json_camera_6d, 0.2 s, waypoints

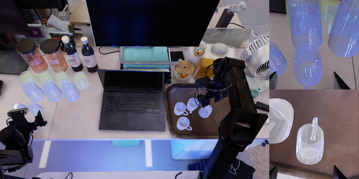R 351 65 838, 4 63 77, 91 -34 22, 65. L -479 114 832, -19 -62 76, 98 -16 11, 67. Camera 847, 2 -51 -86
{"right": {"position": [0.351, 0.065, 0.838], "rotation": [-0.402, -0.699, 0.591, 0.915, -0.337, 0.224], "gripper": 0.065}, "left": {"position": [-0.479, 0.114, 0.832], "rotation": [-0.050, -0.768, -0.638, 0.981, -0.157, 0.113], "gripper": 0.067}}

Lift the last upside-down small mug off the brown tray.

{"right": {"position": [0.351, 0.068, 0.840], "rotation": [-0.407, -0.688, 0.601, 0.912, -0.336, 0.234], "gripper": 0.065}, "left": {"position": [-0.479, 0.118, 0.834], "rotation": [-0.050, -0.779, -0.625, 0.982, -0.153, 0.112], "gripper": 0.067}}
